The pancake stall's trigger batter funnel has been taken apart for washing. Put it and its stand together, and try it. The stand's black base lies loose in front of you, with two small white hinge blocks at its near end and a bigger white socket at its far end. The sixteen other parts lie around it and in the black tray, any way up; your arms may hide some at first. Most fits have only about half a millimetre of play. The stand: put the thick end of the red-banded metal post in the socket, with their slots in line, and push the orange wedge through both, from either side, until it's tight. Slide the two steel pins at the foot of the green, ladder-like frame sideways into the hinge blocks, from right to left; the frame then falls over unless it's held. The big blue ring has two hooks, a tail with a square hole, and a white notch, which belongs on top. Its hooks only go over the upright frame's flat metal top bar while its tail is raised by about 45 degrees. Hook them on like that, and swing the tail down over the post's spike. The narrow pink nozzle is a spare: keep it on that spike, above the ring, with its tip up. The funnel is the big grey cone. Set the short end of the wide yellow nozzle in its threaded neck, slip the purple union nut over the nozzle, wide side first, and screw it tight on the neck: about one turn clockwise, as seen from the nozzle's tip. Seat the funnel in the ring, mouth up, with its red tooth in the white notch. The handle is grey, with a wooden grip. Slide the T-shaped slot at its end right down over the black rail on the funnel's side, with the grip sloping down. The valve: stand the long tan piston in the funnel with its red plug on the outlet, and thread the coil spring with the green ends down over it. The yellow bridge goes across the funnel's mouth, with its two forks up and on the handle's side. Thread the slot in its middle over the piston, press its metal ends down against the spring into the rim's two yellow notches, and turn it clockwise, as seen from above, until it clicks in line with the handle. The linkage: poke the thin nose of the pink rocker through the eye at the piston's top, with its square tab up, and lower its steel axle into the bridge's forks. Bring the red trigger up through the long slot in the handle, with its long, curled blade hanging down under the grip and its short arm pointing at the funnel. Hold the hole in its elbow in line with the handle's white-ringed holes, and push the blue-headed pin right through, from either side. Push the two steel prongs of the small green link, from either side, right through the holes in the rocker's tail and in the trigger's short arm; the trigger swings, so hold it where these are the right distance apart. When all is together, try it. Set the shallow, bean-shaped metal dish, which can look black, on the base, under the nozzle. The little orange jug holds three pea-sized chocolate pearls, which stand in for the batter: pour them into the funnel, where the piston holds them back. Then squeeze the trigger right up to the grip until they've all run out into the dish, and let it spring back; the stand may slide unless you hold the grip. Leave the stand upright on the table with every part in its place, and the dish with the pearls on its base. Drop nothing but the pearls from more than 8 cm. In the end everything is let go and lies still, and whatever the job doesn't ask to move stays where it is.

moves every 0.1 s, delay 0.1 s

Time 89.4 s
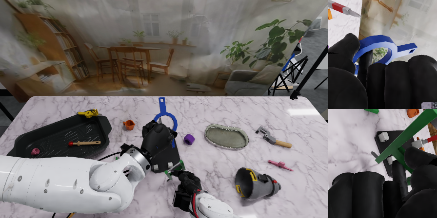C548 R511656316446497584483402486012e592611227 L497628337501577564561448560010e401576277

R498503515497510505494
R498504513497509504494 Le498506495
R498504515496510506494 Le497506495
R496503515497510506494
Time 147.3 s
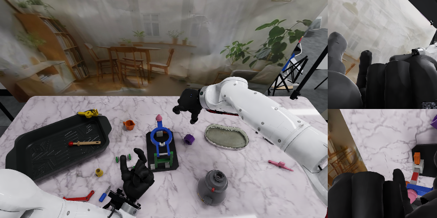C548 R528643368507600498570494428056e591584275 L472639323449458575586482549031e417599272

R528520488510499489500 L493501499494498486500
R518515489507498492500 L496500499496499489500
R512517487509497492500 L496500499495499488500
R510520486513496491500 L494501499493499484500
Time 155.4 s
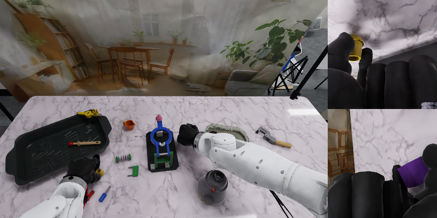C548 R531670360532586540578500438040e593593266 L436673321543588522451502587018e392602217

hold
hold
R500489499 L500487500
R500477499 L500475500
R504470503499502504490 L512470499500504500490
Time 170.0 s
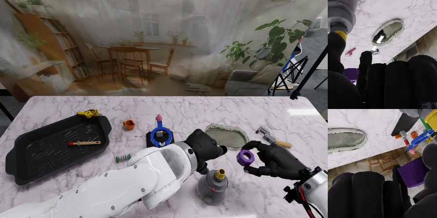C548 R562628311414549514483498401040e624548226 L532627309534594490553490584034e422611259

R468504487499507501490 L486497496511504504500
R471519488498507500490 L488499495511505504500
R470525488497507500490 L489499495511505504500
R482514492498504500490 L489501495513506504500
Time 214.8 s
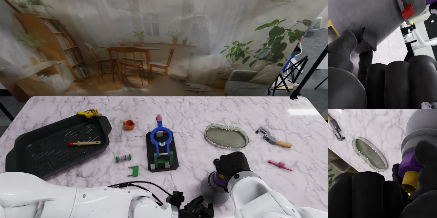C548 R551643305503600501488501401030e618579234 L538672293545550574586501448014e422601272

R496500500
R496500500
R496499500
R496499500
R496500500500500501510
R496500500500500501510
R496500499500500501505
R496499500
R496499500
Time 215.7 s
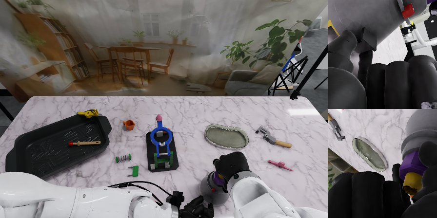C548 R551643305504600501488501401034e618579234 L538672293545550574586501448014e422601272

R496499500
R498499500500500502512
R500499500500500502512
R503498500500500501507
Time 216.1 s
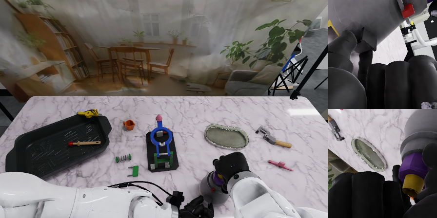C548 R551644304502600500489500401045e619578233 L538672293545550574585500448014e422601272

R506498501
R513495501
R518493502
R519492503
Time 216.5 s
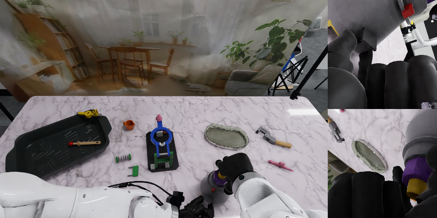C548 R556643304502600499489500401045e620573232 L538672293545550574585501448014e422601272

R511494503
R509495502
R509495502
R510495503
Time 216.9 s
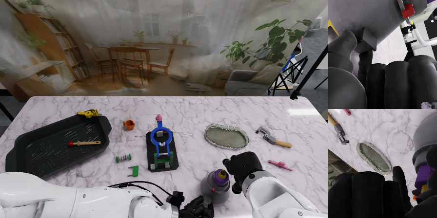C548 R560641304502600500489500401045e622567230 L538672293545550574585501448014e422601272

R508495503
R508496502
R508496502
R507496502
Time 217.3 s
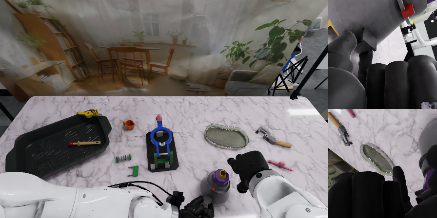C548 R563640304502600500489500401045e623563229 L538672293545550574585501448014e422601272

R505496502
R502497502
R500498502
R500498502
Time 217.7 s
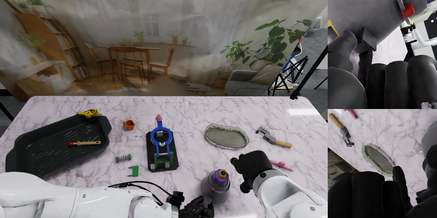C548 R564640304502600500489500401045e624561229 L538672293545550574585501448014e422600272

R500498502
R500498502
R500498503
R500498503
R500499502
hold
L500488500
L500476500
L494467504499499497490
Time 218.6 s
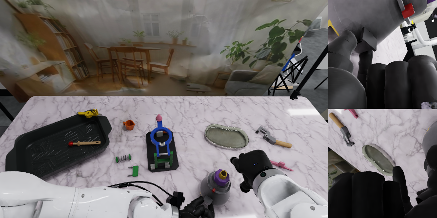C548 R564640304502600500488500401045e624561229 L538668292544551574585501448014e420599273

L488465507497498494490
L486470507497498495490
L483472507496498494490
L479471507495497492490
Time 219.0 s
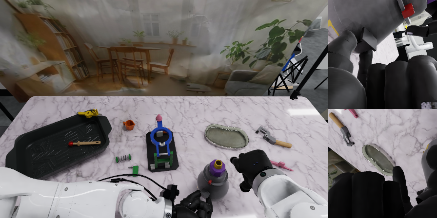C548 R564640304502600500488501401045e624561229 L533656293547551572586491450014e411594272

L476472509495496492490
L484480506497498495490
L484480507496498495490
L480475508495497492490
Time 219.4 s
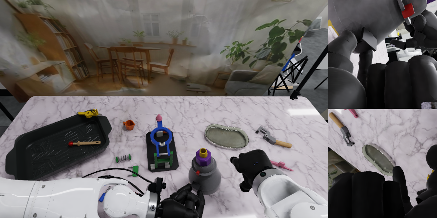C548 R564640304502600500488501401045e624561229 L525647295549553570587480455014e402590269

L476471510495496492490
L484480506496497495490
R493496504503496502472 L484480507497498494490
R486491509506492504472 L479476507495497492490
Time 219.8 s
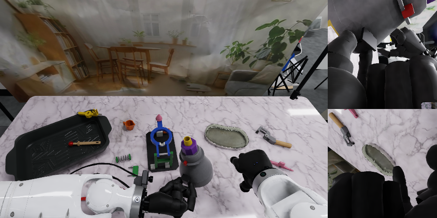C548 R563639305500600502490502400032e624560229 L517638297551553568586468460014e395585265

R485490510506491505491 L474473511494496492490
R493495505503495503500 L485482506497498495490
R492493507505494503500 L485483507497497494490e488496487
R484490510507490505500 L478478508493496490490e485494483
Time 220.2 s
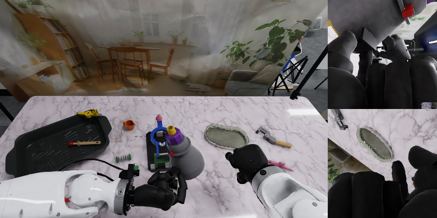C548 R557635309493599510501510401019e624559228 L509630300553552566584457466014e388581261

R486491509506491504500 L478481510494496491490
R486490511507491505500 L478484510493495491490
R480486514509488507500 L475483510490494488490
R478485516510486507500 L472488512490494486490
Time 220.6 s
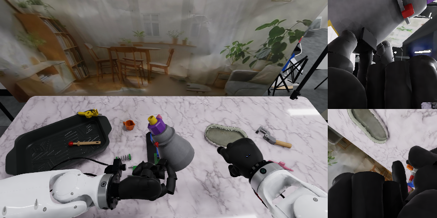C548 R549630313482596519515522404019e624559228 L500622304557552564578441479014e384579255

R477485517510486507500 L474494513490494486490
R477485518510487508500 L475499514489493487490
R477484518510487508500 L477500513490493487490
R477484518510487508500 L480501512490494486490
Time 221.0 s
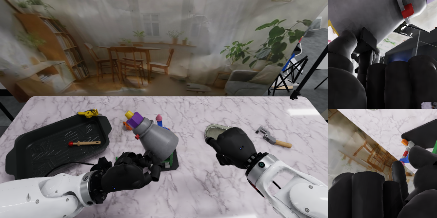C548 R539624320466590527531538413019e623564230 L490620309562549561564423497014e382580251

R477484518510487507500 L482501513489494486490e501513489
R477485518510486507500 L487501512489494486490e503516488
R477484518511486508500 L489501512489493486490
R478485519511487508500 L493503512489493486490
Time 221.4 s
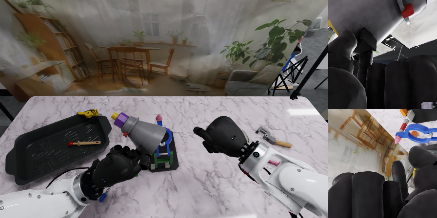C548 R528617327450581531542554427019e620573234 L484620313567546558546412516014e384584248

R478485519510487508500 L495503512489494486490
R478485519510487508500 L498502511490494486490
R477484519510487508500 L499502511490494486490
R477485519510487507500 L503500511489494486490e511520491
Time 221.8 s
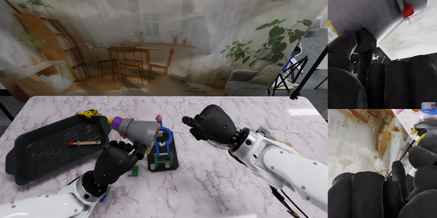C548 R518610334434569530547569446019e614583242 L483621318571540558524409534014e387591247

R477485519510487507500 L505499511489494486490e512520490
R477486519510487508500 L507496512489493485490
R477486519510487508500 L510493511489494485490
R487494513506493504500 L515490511489494485490
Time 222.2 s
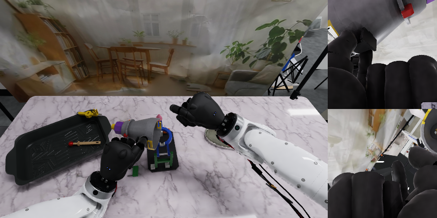C548 R507603340421556525547582467019e605591252 L486620323574535558502414550014e393598245

R497500506 L518489511489494485490
R501503500 L518488510490494486490
L515489508492495489490e518518493
L512491506494496491490e516516492
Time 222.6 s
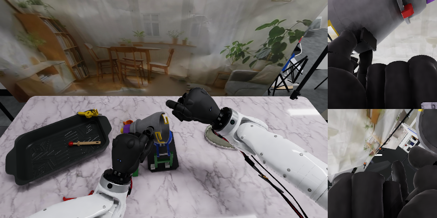C548 R507603342420555525547583469019e602593256 L493616327575530559482423562014e399604245

L505495504497498494490
L504496504497498496490
L505495505497498496490
L507494504497498495490
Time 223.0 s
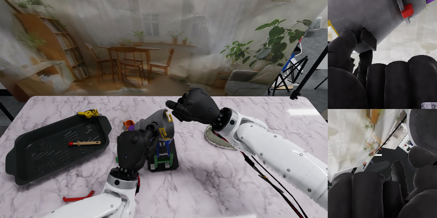C548 R506603342420555525547583469019e602593256 L496615328575528560474429565014e403608243

L506495504497498495490e511510493
L505496504497498495490e511510491
L504496504497498495490
L503496503497498497490
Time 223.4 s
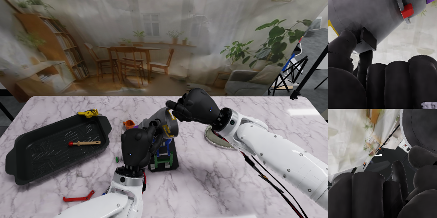C548 R506603342420555525547583469019e602593256 L499613330575525561468434568014e407611241

L502497502
hold
hold
hold
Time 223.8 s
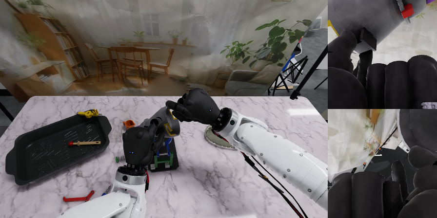C548 R506603342420555525547583469019e601593256 L499613330575525561467435568014e408612241

hold
R494505504
R490510508499500501500
R491508507
R493507506
R493506506
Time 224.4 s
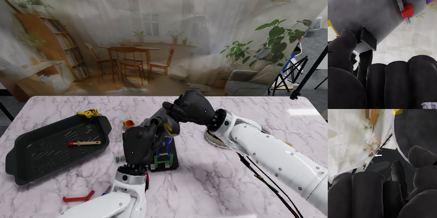C548 R503606344420555525546583468019e598595258 L499613330575525561466435568014e408612241

R493506506
R494504506
R496502504
R497502503
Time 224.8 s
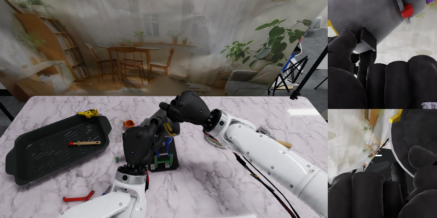C548 R501608345420555524546583468019e596596260 L499612330575525561466435568014e408612241

R497503504
R496502502500501500492
R496501500500501500492
R496500498499500500488
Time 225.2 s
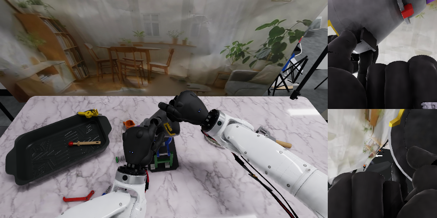C548 R500609346420555525546583468012e595596260 L499612330575525561466435568014e408612241

R496500498499500500491
R497501499
R497500499
R498500499
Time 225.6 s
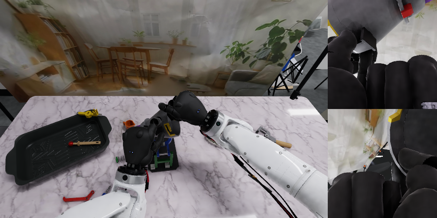C548 R499609346420555525546582467003e595597260 L499613330575525561466435568014e408612241

R498500499
R498500499
R498500499
R498500499
R498500499
R498500499
R498500499
R498500499 L500500500500501500514
L500500500500501500510
L500500499500500500506
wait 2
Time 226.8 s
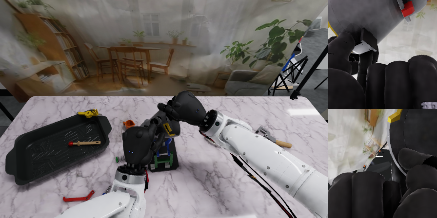C548 R499609346420555525546582467002e595597260 L499613330575525561467435568017e408612241

hold
L499502500500500500515
L497503501500500500515
L495505501500500500508
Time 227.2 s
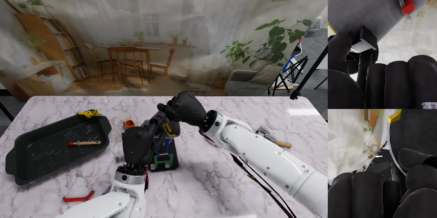C548 R499610345420555524546582467002e595597260 L499612330575524561466434568029e408612241

R502499501 L494508501
R501499501 L489502493e493500485
R501499501 L486495486e487497481
R501499501 L486493484
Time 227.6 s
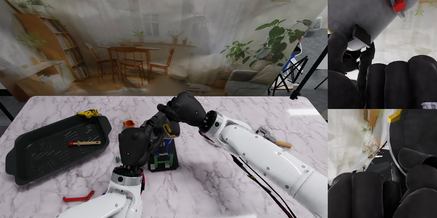C548 R499610345420555524546582467002e595597260 L495611328575524561466434567030e406611238

R501499501 L493497490
R501499501 L495498492
R501499501 L494497492
L493497492e495499486
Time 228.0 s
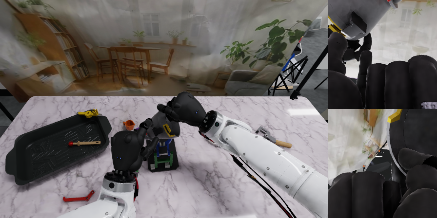C548 R499610345420555524546582467002e595597260 L492609324575524561466434567030e402610234

L494498493e497500485
L494500494
L496500494
L496500495
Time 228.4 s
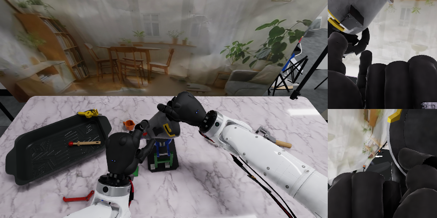C548 R499610345420555525546582467002e595597260 L490607321575524561466434567030e400609230

L496499495
L497500496e500501490
L499502498e502502491
L499503500
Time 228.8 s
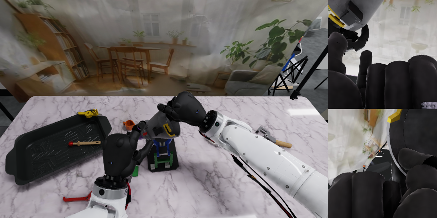C548 R499609345420555525546582467002e595597260 L489607320575524561466434567030e399609228

L500503500
L500503500
L500503500
L500503500
L501503499
L501503499
L500502500
L500502500
L500502500
L500502500
L500502500
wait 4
R498494511503495494500 L503505493499501508500
R495489522505491488500 L506508486498503516500
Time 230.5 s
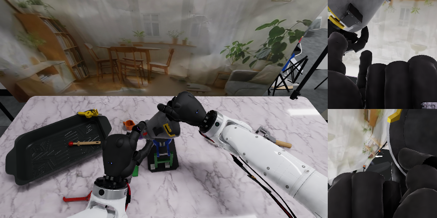C548 R499610346421558523550581469002e593595263 L489608319574529561470434568030e398607228

R494483528506490486500 L509507482498504518500
R493485526506490485500 L509506482498504518500e487489500
R493488523506490485500 L509507483498504518500e491492497
R492490519506490485500 L507508485498503518500
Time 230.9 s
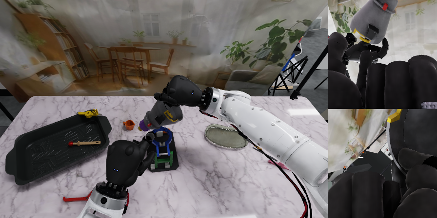C548 R496604356432571517569570485002e588586275 L492612313566551556493431572030e392602230

R493493514506490485500 L507508487498503519500
R493495510506490485500 L508506489498503518500
R493498505506490484500 L509506491498504518500e500500499
R492499501506490484500 L509506493498504518500e503504497
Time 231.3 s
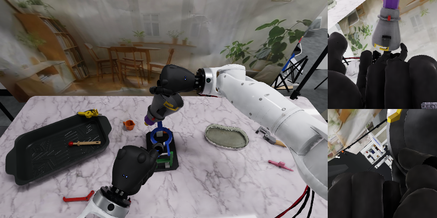C548 R493602360446583515584554502002e581576285 L495617308551569551516434574030e390600232

R493501496506490485500 L507506497498502518500
R493503492506490485500 L508505498498503518500
R492506487505490484500 L509505500498504517500
R491506483505490484500 L509505502499503517500
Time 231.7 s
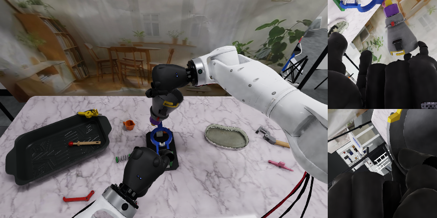C548 R491603357463592516592534518002e577568289 L498621307532583546536445575030e392602234

R490508476506489485500 L510505505499503518500
R491509473506488485500 L510506506499504518500
R492511470506489484500e502482503 L509505510499504518500
R493512470506489484500e502481502 L509507511499503519500
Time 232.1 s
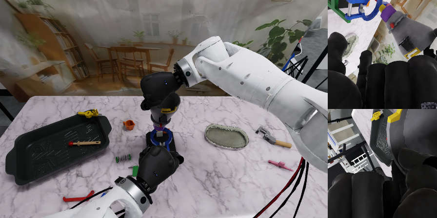C548 R488606347480596520593512534002e576563291 L501624309510590542553460575030e398605242

R496508480504493490500 L510506514499503518500
R499504494501498497500 L510507515499503518500
L509507519499503519500
R501502501 L509507520498504519500
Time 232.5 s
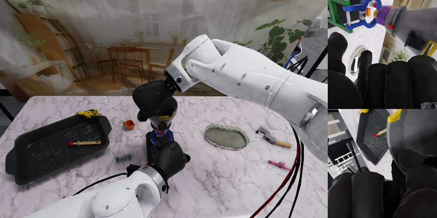C548 R486608342487597521591504541002e577559291 L504628314486591539565479573030e408607252

L508506521499503517500
Re500493501 L507505519500502514500e525502518
Re500493501 L506505515499502512500e521501514
R502502502 L504502509499501506500
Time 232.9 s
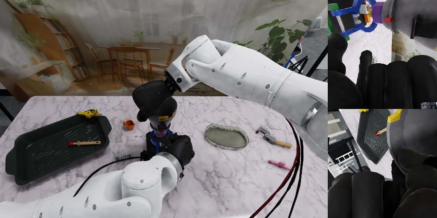C548 R486608342486597521591504541002e577559291 L507631321468587538571496570030e417608260

R501502501 L503500509500500504500
L503502509500500506500
L503502509500501506500
L503503507500501506500
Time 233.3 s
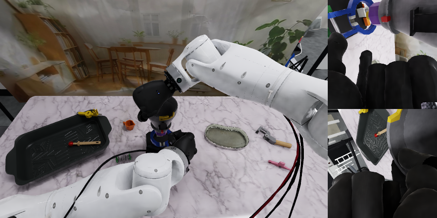C548 R486608342487597521591504540002e577558291 L508632324462584538572501570030e421607263

L503503507500501506500
L504502507499501505500
L502501506499501504500
Re500494501 L502500504
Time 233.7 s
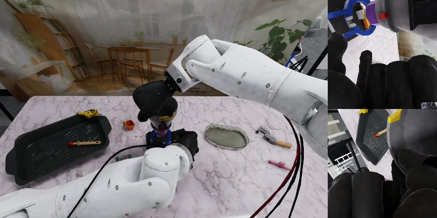C548 R486608342487597521591503540002e577558291 L508633326456582537572507569030e424607266

Re500494501 L501499502
hold
hold
hold
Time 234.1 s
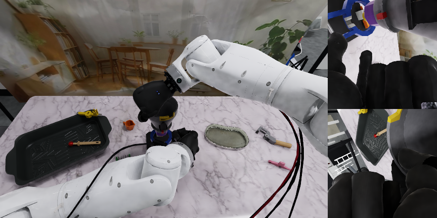C548 R487608342487597521591503540002e576557291 L509633327456582537572507569030e425606266

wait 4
R499508500500500499500
R498517501
R499522500
R500520500
R500515500
